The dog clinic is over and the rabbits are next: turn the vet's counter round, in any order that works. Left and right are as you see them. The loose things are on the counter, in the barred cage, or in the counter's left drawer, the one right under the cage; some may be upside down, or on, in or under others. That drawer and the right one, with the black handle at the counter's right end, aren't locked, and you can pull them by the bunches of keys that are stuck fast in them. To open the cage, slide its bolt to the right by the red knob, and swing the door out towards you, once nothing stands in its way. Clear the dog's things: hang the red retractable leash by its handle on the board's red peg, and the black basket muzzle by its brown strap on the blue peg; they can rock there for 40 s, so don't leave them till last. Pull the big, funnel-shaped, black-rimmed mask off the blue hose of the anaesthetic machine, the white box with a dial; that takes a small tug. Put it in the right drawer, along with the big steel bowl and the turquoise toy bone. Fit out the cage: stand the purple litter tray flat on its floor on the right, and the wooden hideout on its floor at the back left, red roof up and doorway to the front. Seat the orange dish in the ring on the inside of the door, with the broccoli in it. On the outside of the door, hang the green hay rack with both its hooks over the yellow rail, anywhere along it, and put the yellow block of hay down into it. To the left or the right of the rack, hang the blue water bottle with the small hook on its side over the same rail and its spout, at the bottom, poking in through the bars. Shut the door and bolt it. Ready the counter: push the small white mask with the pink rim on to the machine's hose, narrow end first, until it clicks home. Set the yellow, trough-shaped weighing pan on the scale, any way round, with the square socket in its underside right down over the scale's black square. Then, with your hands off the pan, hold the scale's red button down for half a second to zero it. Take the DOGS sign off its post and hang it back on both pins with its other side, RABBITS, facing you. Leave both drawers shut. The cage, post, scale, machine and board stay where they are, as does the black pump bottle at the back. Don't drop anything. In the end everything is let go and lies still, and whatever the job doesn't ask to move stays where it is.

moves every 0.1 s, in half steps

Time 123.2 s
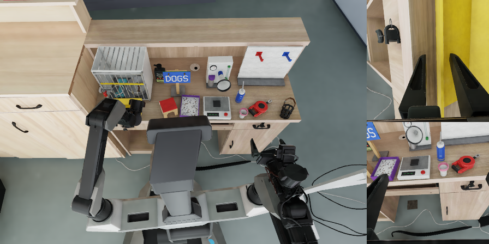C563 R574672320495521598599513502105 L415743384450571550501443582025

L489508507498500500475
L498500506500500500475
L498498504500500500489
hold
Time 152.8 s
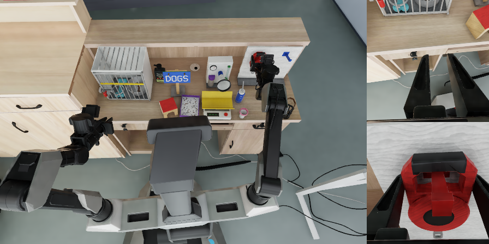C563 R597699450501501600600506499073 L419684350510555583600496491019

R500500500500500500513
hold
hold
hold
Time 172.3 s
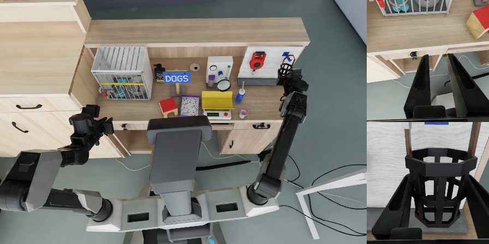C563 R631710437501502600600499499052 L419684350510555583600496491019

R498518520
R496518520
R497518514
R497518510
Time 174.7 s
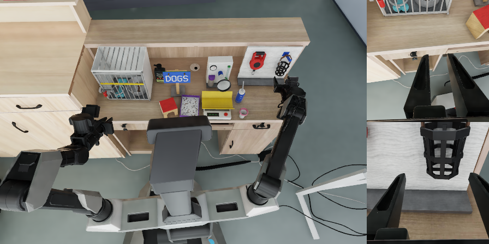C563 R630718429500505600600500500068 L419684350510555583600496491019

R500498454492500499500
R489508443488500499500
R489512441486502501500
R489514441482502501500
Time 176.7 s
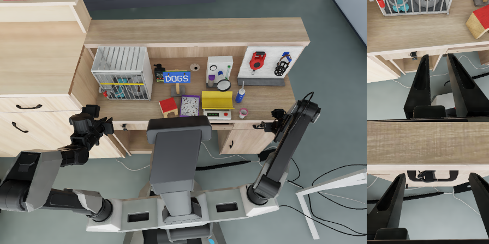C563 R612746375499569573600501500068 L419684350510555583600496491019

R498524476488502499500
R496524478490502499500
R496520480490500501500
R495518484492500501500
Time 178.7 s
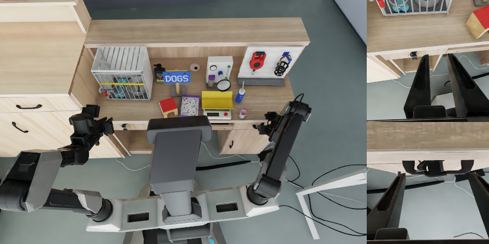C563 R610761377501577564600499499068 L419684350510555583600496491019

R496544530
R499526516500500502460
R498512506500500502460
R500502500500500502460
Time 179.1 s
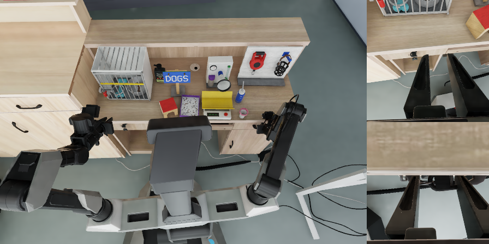C563 R609766380499577564600501501037 L419684350510555583600496491019

R506500500500502498465
R506500502500502498464
R506500502500502498464
R506500472496502498490
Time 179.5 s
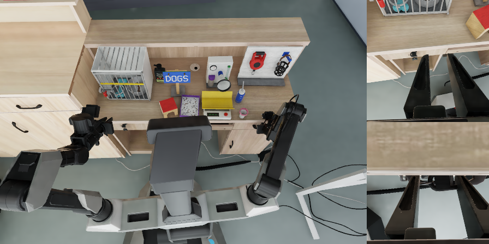C563 R609766380499577564600501501037 L419684350510555583600496491019

R506500444492502499490
R507502418486502499490
R507502410482502499490
R507502434488502499490
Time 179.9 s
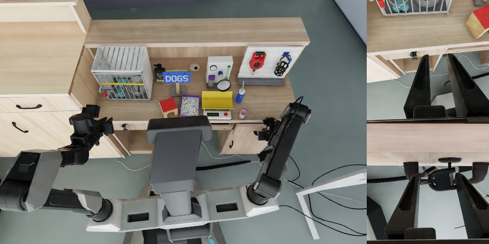C563 R609766368499581559600500501037 L419684350510555583600496491019

R507502436488504499490
R506500426484502499490
R507502436486502499490
R507502432484504501490
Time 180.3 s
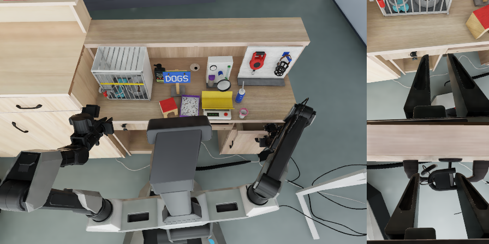C563 R609766357499585553600500501037 L419684350510555583600496491019

R508500426482504501490
R507500436486504499490
R507500432484504499490
R506502426480504498490
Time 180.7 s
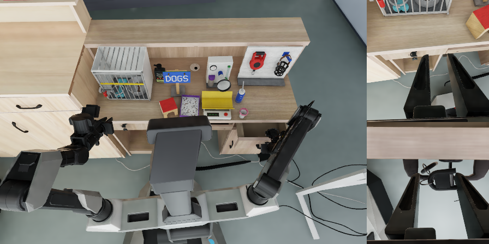C563 R609766347499589545600501502037 L419684350510555583600496491020

R507500438484504499490
R507500432482504499490
R508500424480504498490
R509500437482504499490
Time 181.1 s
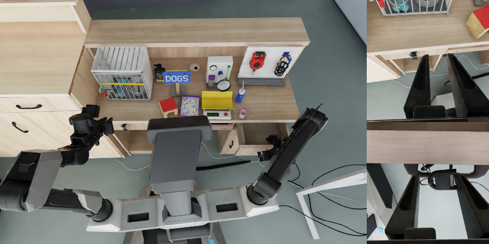C563 R609766335498593536600501502037 L419684350510555583600496491020

R509500437482506499490
R507500440482504497490
R509500439482504497490
R508500456486506497490
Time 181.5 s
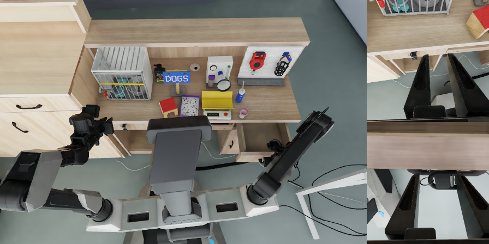C563 R609766326498596527600501502037 L419684350510555583600496491020

R509500467490506497490
R509500469490504497490
R509498465490504497490
R509498469490504495490
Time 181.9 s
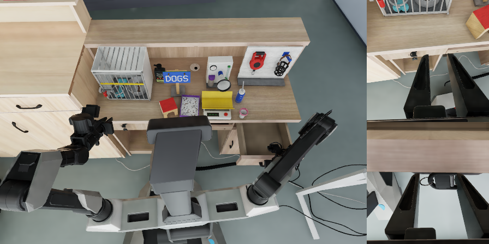C563 R609767321498597523600502501037 L419684350510555583600496491020

R508498473492504497490
R508500477492504497490
R508500477492504497490
R508500477492502495490
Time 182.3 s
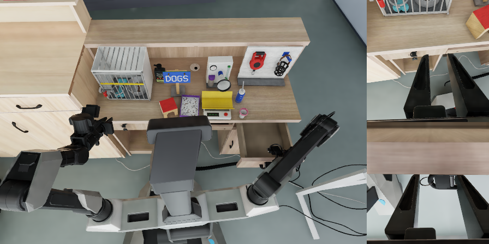C563 R609767318498598520600502501037 L419684350510555583600496491020

R508498479494504496490
R509498485494504496490
R509498491
R507500493
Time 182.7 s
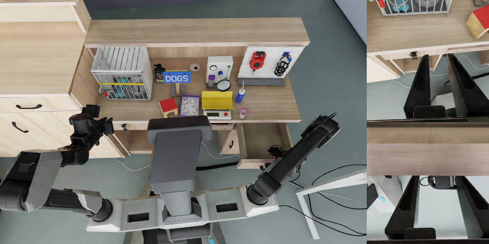C563 R609767316498598518600501501037 L419684350510555583600496491020

R507498493
R507500493
R506500495
R506500496
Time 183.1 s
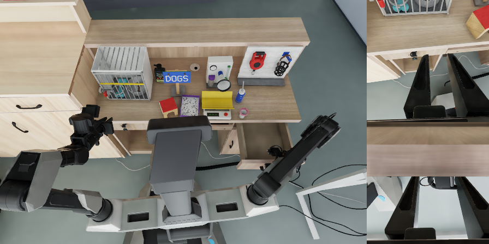C563 R609767316499599517600501501037 L419684350510555583600496491020

R506500498
R504500500
hold
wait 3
R504498502502500500530
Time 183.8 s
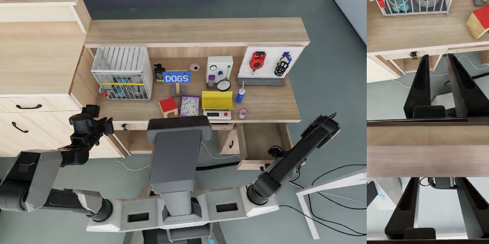C563 R609767315500599516600500500039 L419684350510555583600496491020

R504498502502500500530
R500498504504498500524
R487500507504496506506
R486502505502496506500
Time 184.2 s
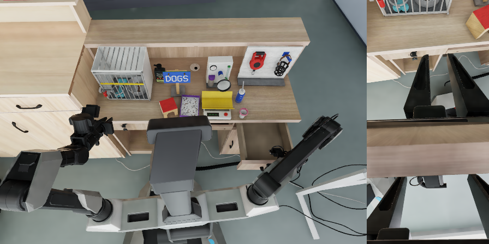C563 R611766315502599516600498498065 L419684350510555583600496491020

R490502503
R494500502
R496472496
R497442490
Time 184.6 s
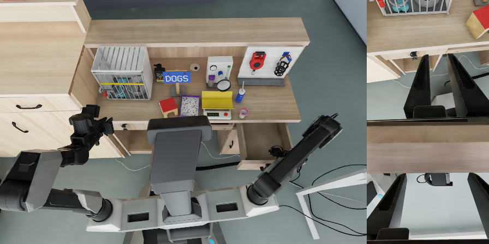C563 R610765315500599516600500500066 L419684350510555583600496491020

R500420494
R506414500504502498500
R496420530506504504529
R488428555505506510529
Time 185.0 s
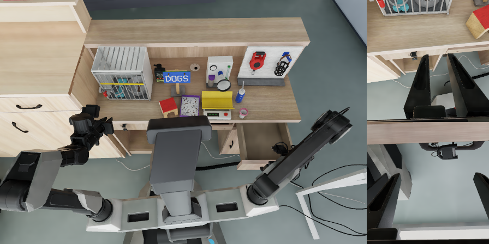C563 R606750314493599514600508496085 L419684350510555583600496491020

R484442575507502511516
R482452577507502511500
R476460574505500512500
R484476549504498506500
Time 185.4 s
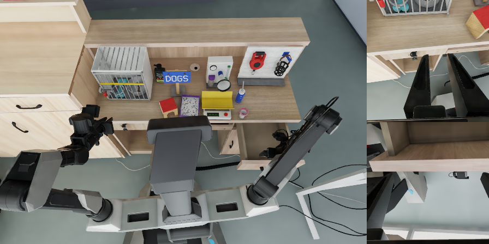C563 R602742327484597517598517493094 L419684350510555583600496491020

R484476549503500508500
R474472554501504516500
R472468568505502516500
R482476549503500508500
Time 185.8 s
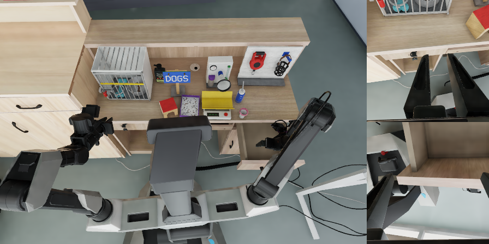C563 R597737337475595518596527490094 L419684350510555583600496491020

R480478547501500508500
R472472554501504516500
R469468566503502518500
R480478545503500510500
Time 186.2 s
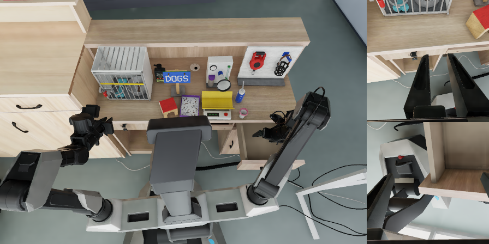C563 R592732347466592520592537488094 L419684350510555583600496491020

R478480546503502510500
R472474552501506516500
R469468566503504516500
R478480544501500510500
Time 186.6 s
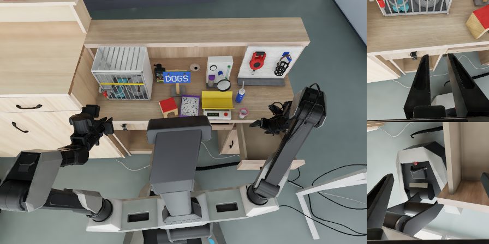C563 R588727357458588523588546485094 L419684350510555583600496491020

R477482542501500510500
R472476550499504516500
R467470564501504518500
R479482542501502512500
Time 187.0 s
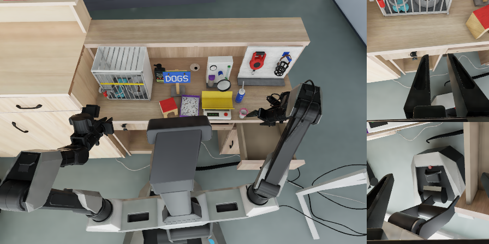C563 R583722367450583525582554483094 L419684350510555583600496491020

R477484540499502512500
R472478550497506516500
R467472564503504518500
R477484542501500512500
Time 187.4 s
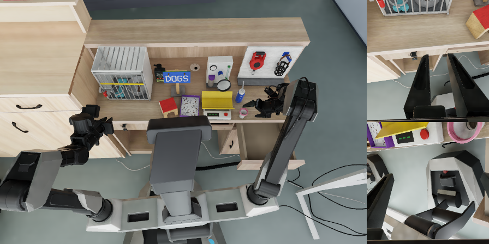C563 R578717377442577527575563481094 L419684350510555583600496491020

R479486540499502512500
R472478550499506516500
R467474562501504516500
R477484540499500512500
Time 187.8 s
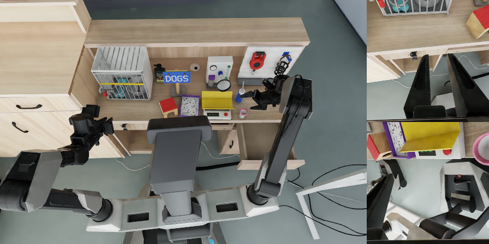C563 R573712387436571529568570479094 L419684350510555583600496491020

R477486540499502512500
R472480550499506516500
R469476556501504516500
R477484542501500512500
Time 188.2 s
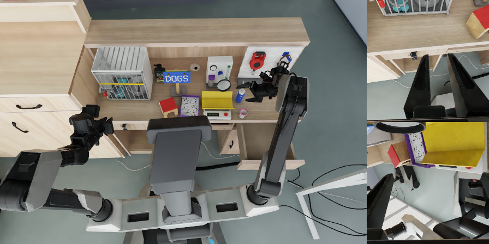C563 R568707396430564531560577477094 L419684350510555583600496491020

R481492533499500510500
R484494527497502508500
R484492525499502508500
R486492521500502506500
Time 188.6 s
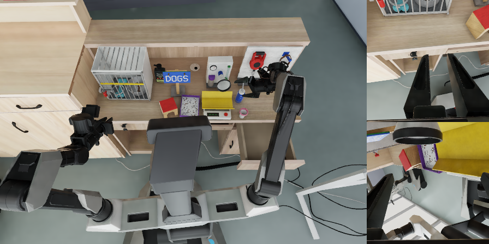C563 R565705401427560532555580476094 L419684350510555583600496491020

R491496517500502504500
R491496513500500504500
R491496513500500504500
R493496513500502504500
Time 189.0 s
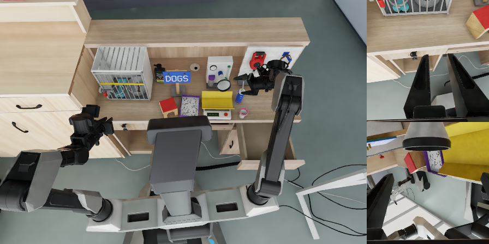C563 R564704404425558533553581475094 L419684350510555583600496491020

R491498511500502506500
R493498509
R496500506
hold
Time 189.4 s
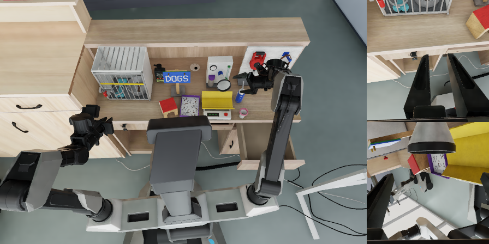C563 R563703406424557533551582475094 L419684350510555583600496491020

hold
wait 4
R475514510500498500500
R452528522498496500500
R457526515
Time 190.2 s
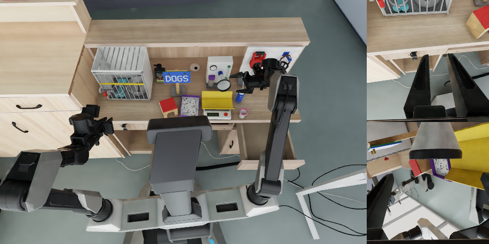C563 R557706408423556532550583475094 L419684350510555583600496491020

R457532515
R452538520
R463530513
R465530505
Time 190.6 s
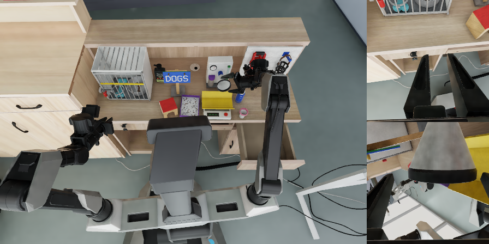C563 R549710411423556531551583476094 L419684350510555583600496491020

R473526510
R485518507500500498460
R492510499500498500460
R500504500500500500460
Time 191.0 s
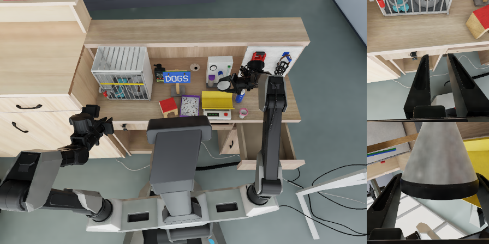C563 R547713412423556531551582475074 L419684350510555583600496491020

R502502502500500498460
R502502502500500498460
R502500500500500500460
R503498492
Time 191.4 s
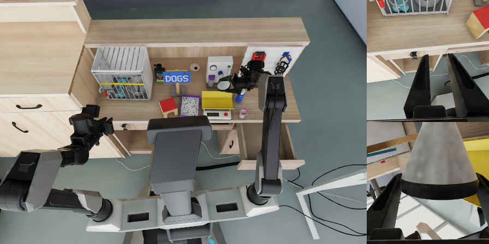C563 R547713412423556530551582475074 L419684350510555583600496491020

R503496486
R502494480
R502492474
R500488470
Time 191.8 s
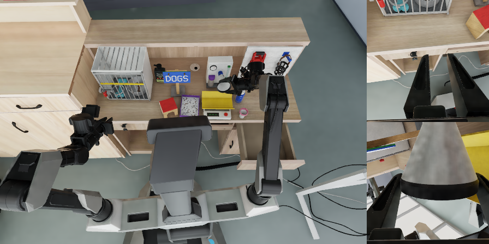C563 R547713410423556531551583476074 L419684350510555583600496491020

R502490474
R502490476
R504492478
R503490482
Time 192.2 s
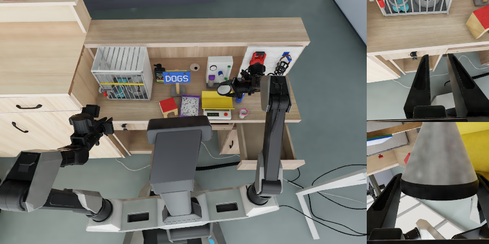C563 R547713404423557530551582474074 L419684350510555583600496491020

R503486486
R503486486
R503488486
R503490490
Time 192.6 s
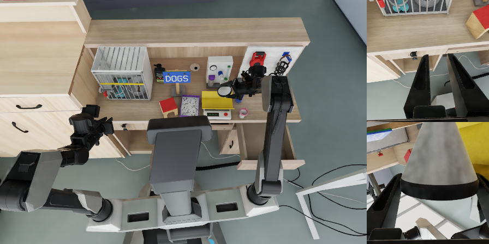C563 R547711402423557530551582474074 L419684350510555583600496491020

R502492496
R502492498
R502494500
R502494500
R504496500
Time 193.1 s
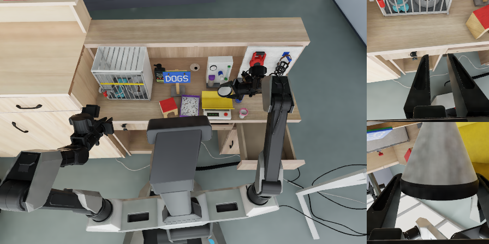C563 R547711401423557530551582475074 L419684350510555583600496491020

R502496500
hold
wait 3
R526508482499500488490
R549514466498502476490
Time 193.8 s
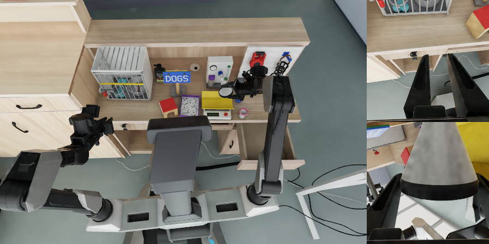C563 R550712399426561530556579476074 L419684350510555583600496491020

R540508475497504484490
R540506475499504484490
R551516466498502476490
R551516464498502476490
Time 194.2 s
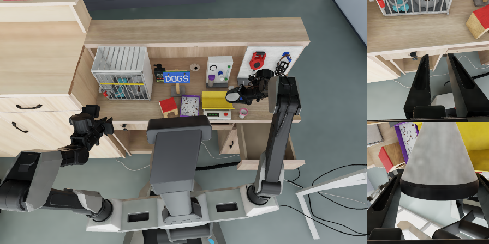C563 R559715394437571530567570474074 L419684350510555583600496491020

R555516464498502474490
R557520460496502472490
R547516466496502478490
R549518464496500476490
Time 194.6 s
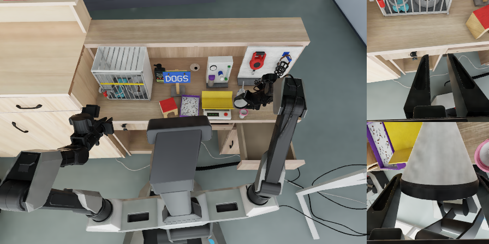C563 R569718387451582529578556473074 L419684350510555583600496491020

R554524458494498469490
R543520465496500478490
R541520463494498477490
R550524458494496469490
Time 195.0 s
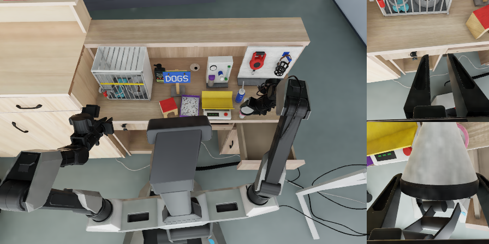C563 R578723379467591525588539474074 L419684350510555583600496491020

R539518469496498478490
R537520467494498477490
R547528460492494469490
R533520467494496479490
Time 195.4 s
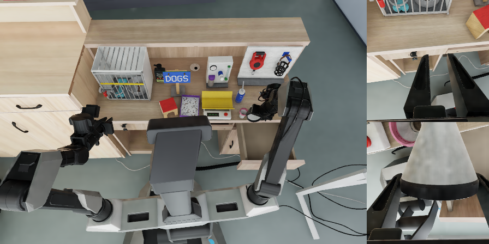C563 R586727373482596521594523475074 L419684350510555583600496491020

R533522469494496477490
R543530463492492469490
R527522468493496481490
R529524468492496479490
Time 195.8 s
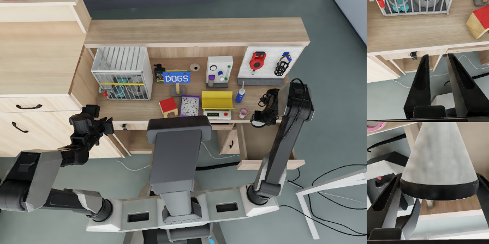C563 R593731366499599516598505479074 L419684350510555583600496491020

R541532463490492469490
R546542454491492465490
R548548452489492467490
R529534466491494481490
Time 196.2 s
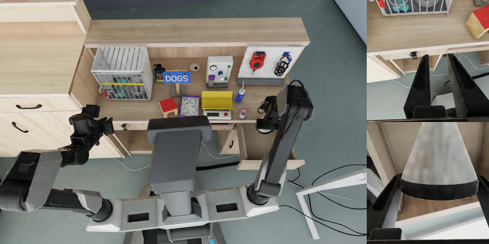C563 R602738359520597512597482485074 L419684350510555583600496491020

R530536474495492482490
R546542476496488474490
R540542473494492479490
R540548471495492484490
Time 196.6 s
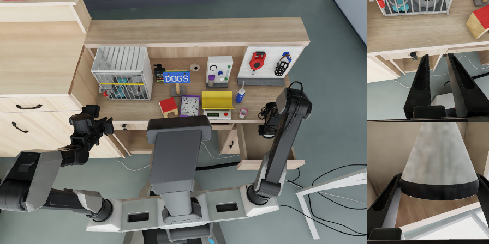C563 R609744357533593514594468493074 L419684350510555583600496491020

R550552480499486482490
R546548478497490486490
R546552478497490488490
R549554488501486490490
